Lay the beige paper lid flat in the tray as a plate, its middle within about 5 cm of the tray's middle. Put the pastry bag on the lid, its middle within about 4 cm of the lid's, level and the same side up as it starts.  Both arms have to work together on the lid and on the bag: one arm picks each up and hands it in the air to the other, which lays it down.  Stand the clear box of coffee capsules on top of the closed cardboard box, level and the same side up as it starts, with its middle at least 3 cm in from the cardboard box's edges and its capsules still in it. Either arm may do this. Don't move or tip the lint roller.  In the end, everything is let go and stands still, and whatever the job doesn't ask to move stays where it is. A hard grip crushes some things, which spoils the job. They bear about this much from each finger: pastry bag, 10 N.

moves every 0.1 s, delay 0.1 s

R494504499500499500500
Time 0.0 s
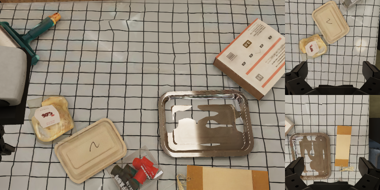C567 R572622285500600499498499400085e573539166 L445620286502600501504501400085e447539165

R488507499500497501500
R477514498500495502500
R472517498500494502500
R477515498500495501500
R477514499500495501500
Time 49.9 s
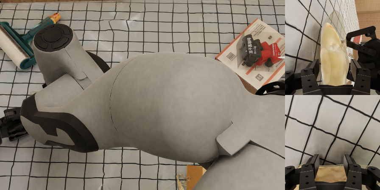C567 R453695319493600495537498407040e528566254 L436686311584533544529406516050e408553244

L501498500
hold
hold
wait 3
R501499500 L500499500500500500488
R501498500 L500500500500500500488
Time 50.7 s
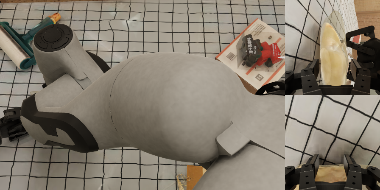C567 R453695319493600495537498407040e528565254 L437685311584533544529405515048e408553244

R502495501 L500500500500500500491
R503493501
R506489501 L500495500501500498500
R508487502 L499491499501500497500
R509482503500499500526 L496482498503500493500
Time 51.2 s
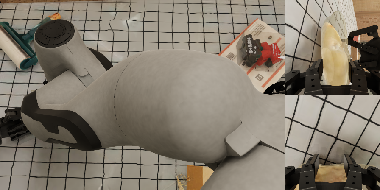C567 R455691320493600496537499407040e530563253 L437683311585530544526405514038e408553243

R510480504500499501526 L495476497505501491500
R512479503498501501523 L495474497506500489500
R514479503497501501514 L496475498505500490500
R515479501494503501505 L501480498504500492500
R516480498491505503500 L502484499502501495500
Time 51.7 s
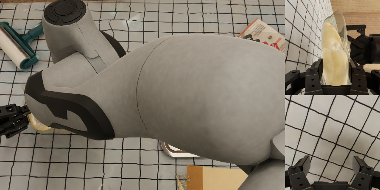C567 R461681323492600494536497407067e535558251 L435672310588512546511401506038e406552240

R519482496487507504500 L505489499
R521483496485509505500 L507491498
R521483495484509505500 L509494498
R519482495484509506500 L509494499
R519482495484509506500 L509494500501499500500
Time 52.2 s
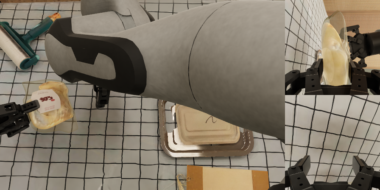C567 R473671321482594470520473406067e544554253 L439666309589509545507400505038e408550238

R519482495484509505500 L508494499
R519482496484508505500 L508494498
R518482496484509505500 L508493499
R519482496485510506500 L509493500
R520483496485509506500 L509494500
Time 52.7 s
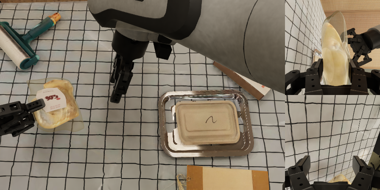C567 R484663319468580449507448415067e552554257 L443662308589508546507400504038e411547237

R519482496484509505500 L510494499
R518482497484509505500 L511493499500500499500
R518486498485509506500 L519493497
R519490497485510506500 L526493496
R519492497485509505500 L532493495501499500500
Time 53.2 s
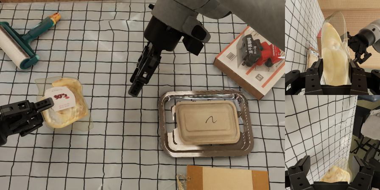C567 R494655318453562437499428430067e559555260 L450659307589506545505400504038e415544235

R518494497485509505500 L534493495501499499500
R510496498491505503500 L522496497
R510496499491505504500 L522496497
R512493498488507504500e515505506 L526494497501500500500
R512495499490506504500 L525495496
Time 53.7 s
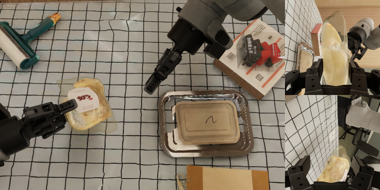C567 R502653316442544432495414449067e565557263 L464656305589504546503400503038e422541234

R516497500491507504500 L525496497501499500500
R511493497488507504500 L525494497501499499500
R509494498491506504500 L525495495
R515497500491506504500 L525495496
R513494498488507504500 L525494498501499499500
